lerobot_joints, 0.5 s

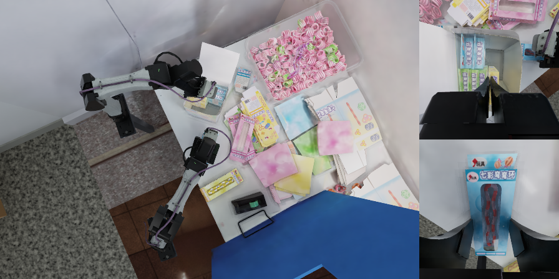R joints 44 120 82 -27 -3 -7, 325 9 20, 27 34 -90, 78 -62 0, 65. L joints -6 91 86 -45 20 23, 396 226 222, 56 -40 -73, -59 -81 0, 2. Camera 339 -25 1284, 2 6 -100, 94 -33 0
{"right_j1.pos": 43.8, "right_j2.pos": 119.8, "right_j3.pos": 82.5, "right_j4.pos": -27.2, "right_j5.pos": -2.9, "right_j6.pos": -6.9, "right_grip.pos": 74, "left_j1.pos": -6.1, "left_j2.pos": 91.3, "left_j3.pos": 86.2, "left_j4.pos": -45.5, "left_j5.pos": 19.9, "left_j6.pos": 23.1, "left_grip.pos": 2}

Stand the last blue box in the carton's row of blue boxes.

{"right_j1.pos": 44.0, "right_j2.pos": 118.9, "right_j3.pos": 81.6, "right_j4.pos": -27.0, "right_j5.pos": -2.9, "right_j6.pos": -7.0, "right_grip.pos": 58, "left_j1.pos": -4.0, "left_j2.pos": 93.6, "left_j3.pos": 81.5, "left_j4.pos": -41.2, "left_j5.pos": 21.7, "left_j6.pos": 24.5, "left_grip.pos": 0}
